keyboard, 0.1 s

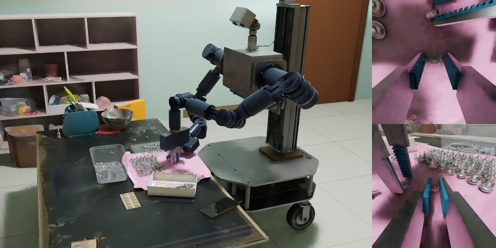R -83 835 1797, -55 33 -77, -81 0 58, 12. L -54 835 1750, 0 100 0, 70 0 71, 28. Camera 848, 0 34 94, 100 0 0

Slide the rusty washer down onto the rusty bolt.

R> x5 L> f1 x1
